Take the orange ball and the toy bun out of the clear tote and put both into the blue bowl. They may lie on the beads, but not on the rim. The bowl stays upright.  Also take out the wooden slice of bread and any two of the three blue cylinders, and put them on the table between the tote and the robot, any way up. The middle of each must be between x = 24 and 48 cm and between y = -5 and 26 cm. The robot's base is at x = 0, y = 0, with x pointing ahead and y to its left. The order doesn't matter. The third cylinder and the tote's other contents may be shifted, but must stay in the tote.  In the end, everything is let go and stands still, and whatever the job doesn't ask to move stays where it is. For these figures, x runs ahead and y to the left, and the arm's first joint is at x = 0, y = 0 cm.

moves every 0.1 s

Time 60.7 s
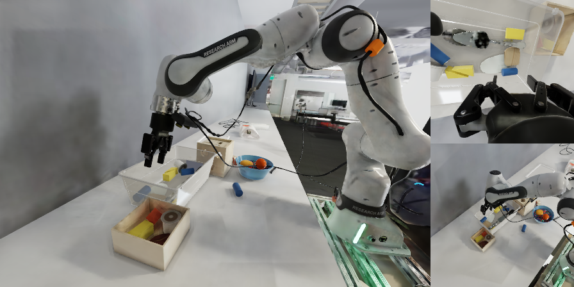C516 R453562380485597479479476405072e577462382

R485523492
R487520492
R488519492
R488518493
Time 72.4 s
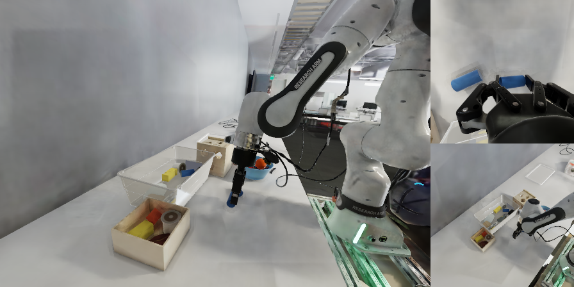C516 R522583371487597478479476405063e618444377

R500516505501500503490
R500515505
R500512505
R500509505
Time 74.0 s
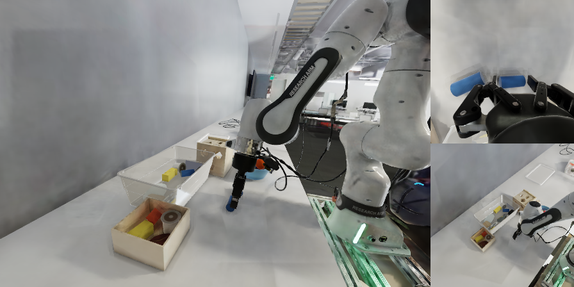C516 R522587372484597479481476405074e614444377

hold
hold
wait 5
R500477500
R500454500
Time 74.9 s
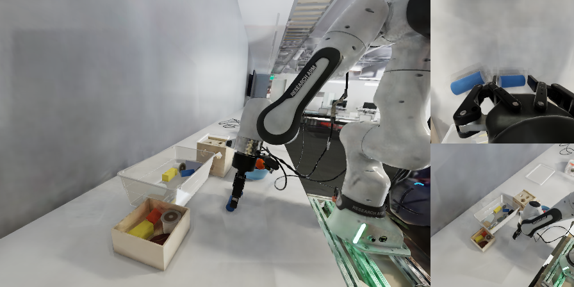C516 R522586372485597480481477404074e617444377

R500433500503501499500
R501419501504501499500
R493418503506501499500
R485423504508501498500
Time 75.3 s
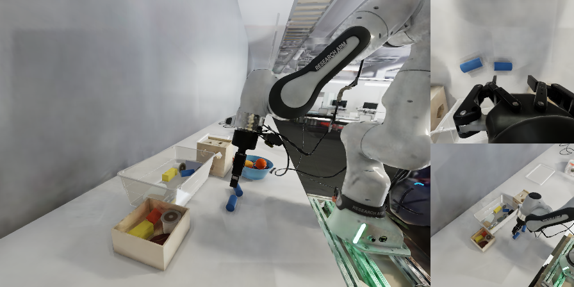C516 R520565372484597484482481403074e631443377

R473446506508501497500
R463467507507501496500
R456485507506501496500
R451498507506501495500
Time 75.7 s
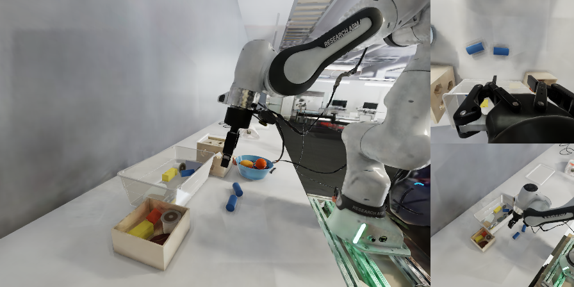C516 R510552372483598492483489402074e632443375

R447505507505501495500
R444508506505501494500
R443508505505501494500
R442508505505500495500
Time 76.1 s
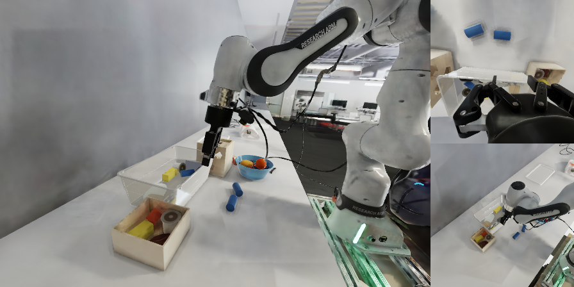C516 R496552374484599498483495402074e618444376

R442507505505500495500
R457506504503501495500
R458506504503501495500
R456505504504501496500
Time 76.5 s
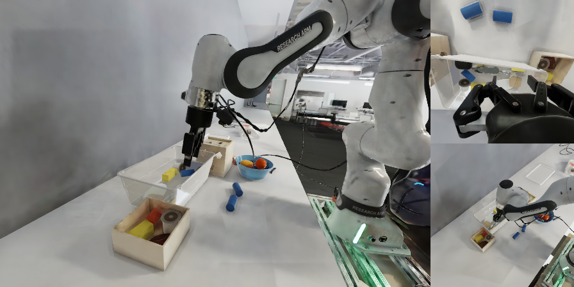C516 R484553375486599503483500401074e605447377

R450505504505501496500
R461505502503501496500
R460514502503501496500
R460521502503501496500
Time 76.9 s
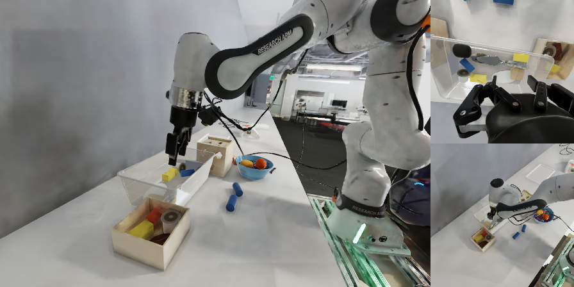C516 R473554376486599507483505402074e595450378

R459524502504500496500
R467522500503500496500
R475524499502501497500
R483524500501501497500
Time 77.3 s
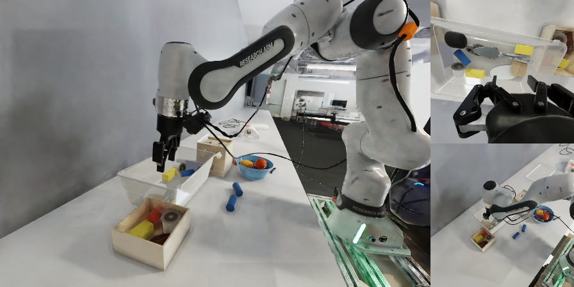C516 R465560376488599510484508402074e586455378

R488524500
R490522501
R491519501
R491516500
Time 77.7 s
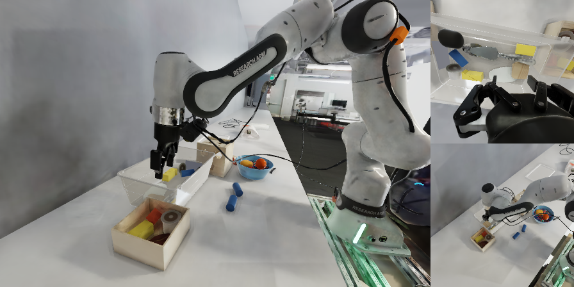C516 R463565376490599510484509402074e582458378

R491515500
R491514500
R491514501
R491514501
